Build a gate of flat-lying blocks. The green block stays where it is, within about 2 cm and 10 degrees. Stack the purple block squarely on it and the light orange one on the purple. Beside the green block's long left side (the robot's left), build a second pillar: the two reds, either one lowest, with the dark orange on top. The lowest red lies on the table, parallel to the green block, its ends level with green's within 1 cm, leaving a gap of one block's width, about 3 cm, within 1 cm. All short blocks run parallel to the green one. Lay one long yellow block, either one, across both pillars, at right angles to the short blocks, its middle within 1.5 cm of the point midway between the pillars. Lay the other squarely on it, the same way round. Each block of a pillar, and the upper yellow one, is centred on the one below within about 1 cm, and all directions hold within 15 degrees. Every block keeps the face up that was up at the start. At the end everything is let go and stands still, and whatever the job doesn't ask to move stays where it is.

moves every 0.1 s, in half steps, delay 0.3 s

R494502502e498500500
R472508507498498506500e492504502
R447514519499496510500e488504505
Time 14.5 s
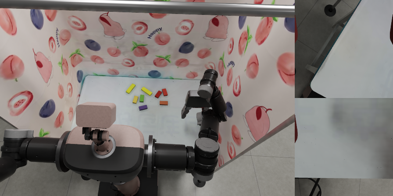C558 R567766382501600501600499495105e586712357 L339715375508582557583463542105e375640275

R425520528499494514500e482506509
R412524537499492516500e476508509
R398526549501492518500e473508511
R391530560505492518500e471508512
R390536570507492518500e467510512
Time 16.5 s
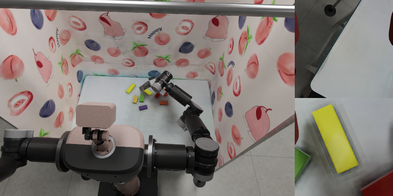C558 R495792459473585545589504545106e556716365 L339715375508582557583463542104e375640275

R490502497
R492502496
R492502496
R492500494
R490500495
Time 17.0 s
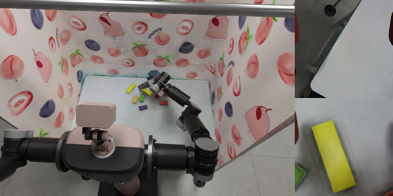C558 R493792463473584548587500549106e555716365 L339715375508582557583463542104e375640275

R494502498
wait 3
R498506496500500500460
R498514492500498500460
R498516492
R498514494
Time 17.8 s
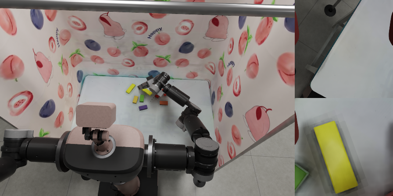C558 R492793462473584548587500549087e554716365 L339715375508582557583463542104e375640275

R498512494
R498512494
R498510494
R498508494
R498508496500498500500
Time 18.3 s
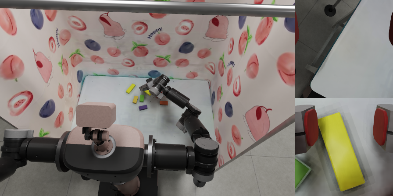C558 R491797460472584547586500550065e555719364 L339715375508582557583463542104e375640275

R498508496
R500506498
R500506498
R500506498
R500506498
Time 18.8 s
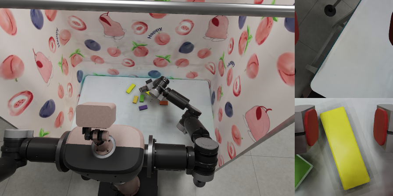C558 R490799459472584547586500551064e555721363 L339715375508582557583463542104e375640275

R498504498
R498504498
R500504498
R500504498
R498504498
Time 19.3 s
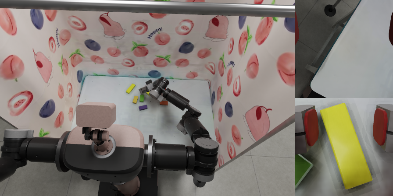C558 R490800459472584547586500551064e556722363 L339715375508582557583463542104e375640275

hold
R500502498
R500504498
hold
R500502498
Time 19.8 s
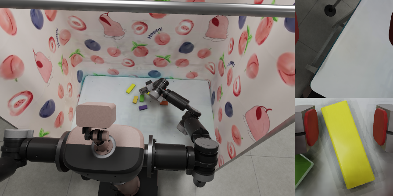C558 R490801458472584547586500551064e556722363 L339715375508582557583463542104e375640275

R498504498
R498504498e492508496
hold
hold
hold
